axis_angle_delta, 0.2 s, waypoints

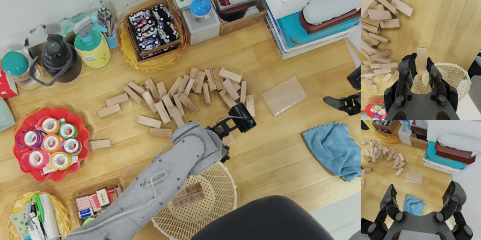R 350 -453 228, 80 21 -56, 26 -96 2, 121. L 344 -133 114, 5 -37 -93, -99 -16 1, 22. Camera 209 49 1275, 20 -9 -98, -41 -91 0

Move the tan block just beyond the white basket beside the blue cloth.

right position: 0.0 0.0 0.0
left position: -1.6 -3.2 0.0; rotation: 0.06 -0.41 -0.91 1.2; gripper: 0.8
